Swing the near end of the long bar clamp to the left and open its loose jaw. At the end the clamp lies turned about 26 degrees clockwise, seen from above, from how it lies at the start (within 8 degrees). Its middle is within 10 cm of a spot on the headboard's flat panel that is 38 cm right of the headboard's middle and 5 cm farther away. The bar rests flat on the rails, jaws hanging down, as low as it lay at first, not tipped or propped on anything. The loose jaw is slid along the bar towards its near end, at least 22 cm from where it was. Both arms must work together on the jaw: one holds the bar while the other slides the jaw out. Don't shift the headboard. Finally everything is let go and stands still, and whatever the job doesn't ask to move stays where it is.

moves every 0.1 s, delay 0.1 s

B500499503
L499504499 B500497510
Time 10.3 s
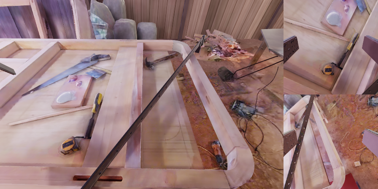C543 R623531305497563578583545467094e674527241 L398558328502583555580465550094e347537286 E500543

L499504499 B499496516
L499503499 B499495518
L499502499 B499494520
B499494520
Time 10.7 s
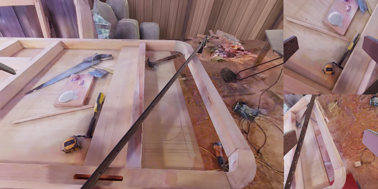C543 R623531305497563578583545467094e674527241 L398558328502583555580465550094e347537286 E500543

B498494520
B498494520
B498495520
B498495520
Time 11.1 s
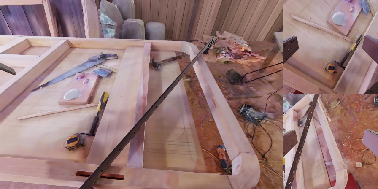C543 R623531305497563578583545467094e674527241 L398558328502583555580466549094e347537286 E500543

B498495520
B498494520
B498494520
B498494520
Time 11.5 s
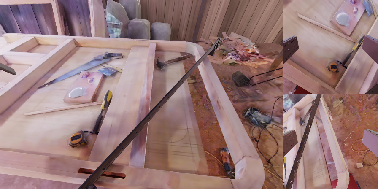C543 R623531305497563578583545467094e674527241 L398558328502583555580466549094e347537286 E500543

B498494519
B498495519
B498495520
B498495520
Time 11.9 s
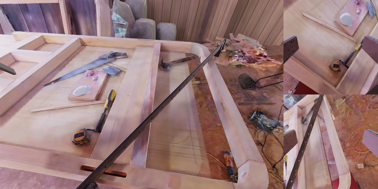C543 R623531305497563578583545467094e674527241 L398558328502583555580466549094e347537286 E500543

B498494520
B498494520
B497494520
B497495520
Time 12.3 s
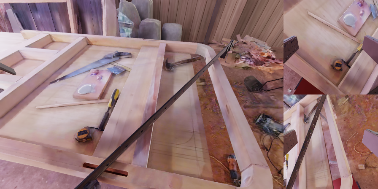C543 R623531305497563578583545467094e674527241 L398558328502583555580466549094e347537286 E500543

B498495520
B498495520
B498495520
B498494520
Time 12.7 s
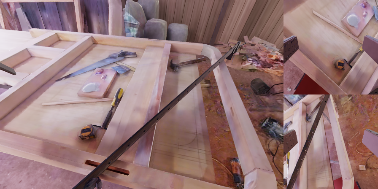C543 R623531305497563578583545467094e674527241 L398558328502583555580466549094e347537286 E500543

B498494520
B498494519
B498495519
B498495520
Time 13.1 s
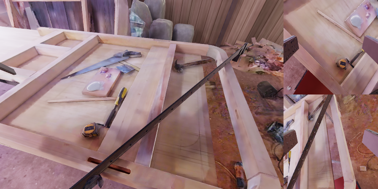C543 R623531305497563578583545467094e674527241 L398558328502583555580466549094e347537286 E500543

B498495520
B498494520
B499494520
B499494520
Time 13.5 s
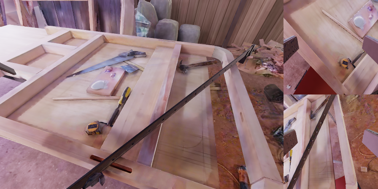C543 R623531305497563578583545467094e674527241 L398558328502583555580466549094e347537286 E500543

B499495520
B499495520
B499494520
B499494519
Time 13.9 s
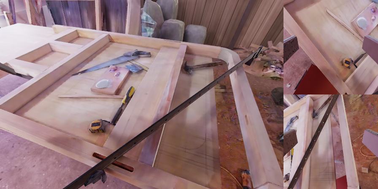C543 R623531305497563578583545467094e674527241 L398558328502583555580466549094e347537286 E500543

B499494519
B500494520
B500494520
B500494520
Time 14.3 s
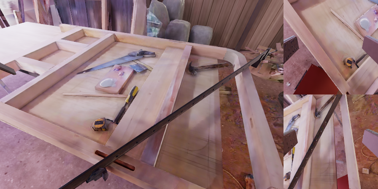C543 R623531305497563578583545467094e674527241 L398558328502583555580466549094e347537286 E500543

B500494520
B500494520
B500494520
B499494520
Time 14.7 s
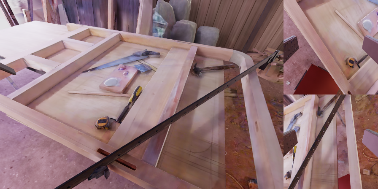C543 R623531305497563578583545467094e674527241 L398558328502583555580466549094e347537286 E500543

B499494520
B499494520
B500494520
B500494520
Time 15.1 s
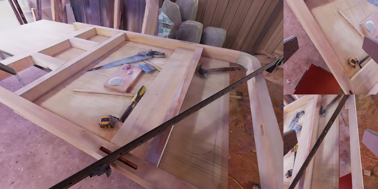C543 R623531305497563578583545467094e674527241 L398558328502583555580466549094e347537286 E500543

B500494520
B500494520
B500494519
B500494519
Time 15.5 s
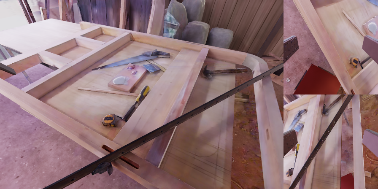C543 R623531305497563578583545467094e674527241 L398558328502583555580466549094e347537286 E500543

B499494520
B499494520
B499494520
B500494520
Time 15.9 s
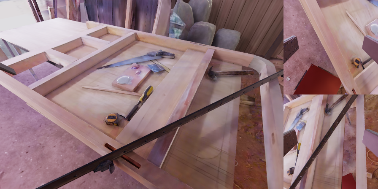C543 R623531305497563578583545467094e674527241 L398558328502583555580466549094e347537286 E500543

B500494520
B500494520
B499494520
B499493520
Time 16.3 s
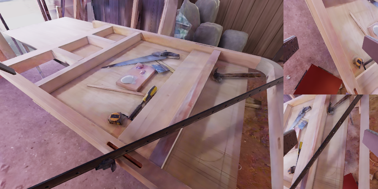C543 R623531305497563578583545467094e674527241 L398558328502583555580466549094e347537286 E500543

B499493520
B500495514
B500497508
hold
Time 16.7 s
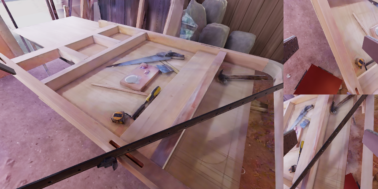C543 R623531305497563578583545467094e674527241 L398558328502583555580466549094e347537287 E500543

hold
hold
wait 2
R496502503498500501500e498497503
R486507512492501503500e494487513
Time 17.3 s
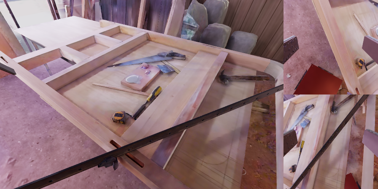C543 R623531305497563578583545467094e673526242 L398558328502583555580466549094e347537286 E500543

R473514523485502506500e487475526
R462525533479504509500e479469540
R453537539474507510500e471469553
R447551542471511508500e461473564
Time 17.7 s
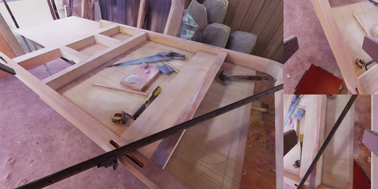C543 R610539316493580560575544451094e666517255 L398558328502583555580466549094e347537286 E500543

R443564541471514506500e453482571
R443575535472515504500e448495571
R447581527474516501500e446507568
R452580518478516499500e447515560
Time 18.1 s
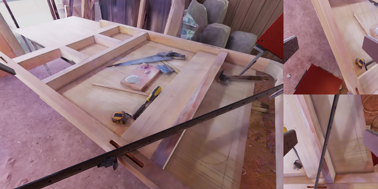C543 R587567333494597524557523421094e647511283 L398558328502583555580466549094e347537286 E500543

R460570509483513497500e453519547
R470556504488510497500e463519534
R482534501493506498500e478513519
R494513500497502499500e492505507
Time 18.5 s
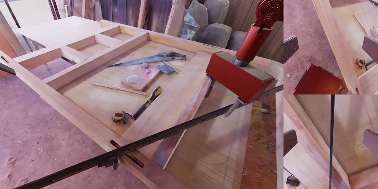C543 R572592337499600502542503409094e630517301 L398558328502583555580466549094e347537286 E500543

R499502499
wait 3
L501500500e501500501
L505501501499499499500e503499502
L511502501498498497500e505497504
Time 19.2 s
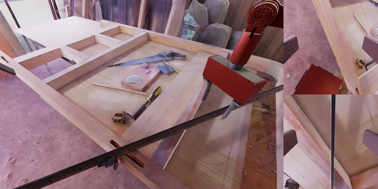C543 R571596337500600500540500408094e627519303 L399559328502584555579466550094e347537287 E500543

L517503500498497496500e507496507
L521505500497496495500e510494509
L525506500496495494500e512493511
L528506499495494494500e515492512
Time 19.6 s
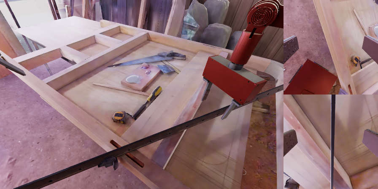C543 R571596337500600500540500408094e627519303 L406560328505586551574462556094e351535290 E500543

L532508497494493494500e518490513
L535509496493492493500e519490514
L536510494493491493500e521491514
L537512492492490493500e523491514
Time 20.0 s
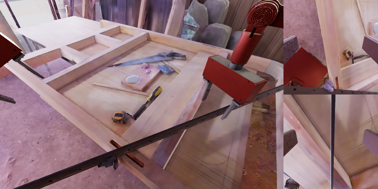C543 R571596337500600500540500408094e627519303 L420564327508590544562461568094e359531295 E500543

L539513490491489493500e525490514
L539514488491487494500e527490513
L538515486491486495500e528490513
L537516484490486495500e529491512
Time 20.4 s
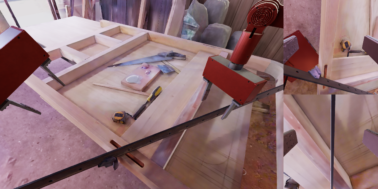C543 R571596337500600500540500408094e627519303 L437570322510594533543466584094e369527301 E500543

L536517483490485496500e529491510
L535517482490484497500e531491510
L533518481491483498500e532492509
L531519480491483499500e532493507
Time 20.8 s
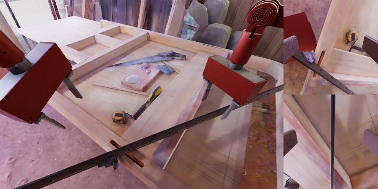C543 R571596337500600500540500408094e627519303 L452578315510597521519478596094e382523305 E500543

L529518480491483500500e531494506
L526517480492483500500e530495505
L524517480493484501500e528496503
L521516482494485502500e527496502
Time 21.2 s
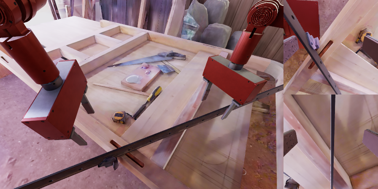C543 R571596337500600500540500408094e627519303 L464585306507599510492490599094e394521308 E500543

L519516482495485502500e525497502
L516514484496487501500e521499501
L514512486496488501500e518499500
L511511488497490502500e517499500
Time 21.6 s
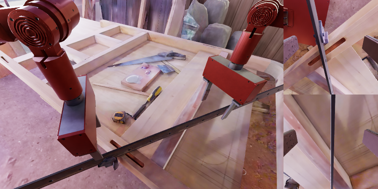C543 R571596337500600500540500408094e627519303 L472591299503600504471497596094e404519309 E500543

L509509491498492502500e514499500
L506506493498494501500e510500500
L503503496499497501500e505500500
L501502499e503500500
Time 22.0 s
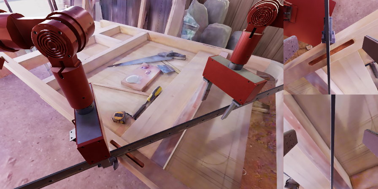C543 R571596337500600500540500408094e627519303 L475594296501600501461500592094e409519308 E500543

hold
hold
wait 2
R501506499500500500462 L502506499500500500482
R501512497500500500462 L503511498500500500482
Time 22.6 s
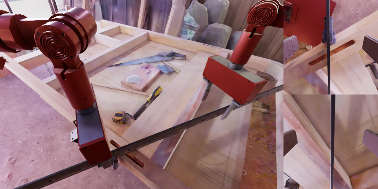C543 R571596337500600500540500409086e628519303 L476595296500600501460499592089e410519309 E500543

R501513497500500500477 L503513498500500500493
R501509498500500500495 L502509499
R501509499500500500461 L501509499500500500462
R500512500500500500462 L500512500500500500462
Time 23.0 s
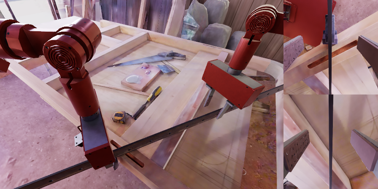C543 R571600336500600500541500409051e629520303 L477599295500600501460499592070e411521309 E500543

R500513500500501500478 L500514500500500500478
R500512500500500500495 L500512500500500500495
R500511500 L500511500
R500510500 L500509500
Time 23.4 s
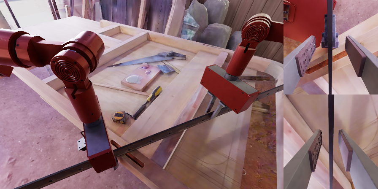C543 R571605336500600500540500408023e629522304 L477604295500600501460499592042e412523310 E500543

R500509500 L500508500
R501508500 L500508500
R501507500 L500507500
R500506500 L500506500
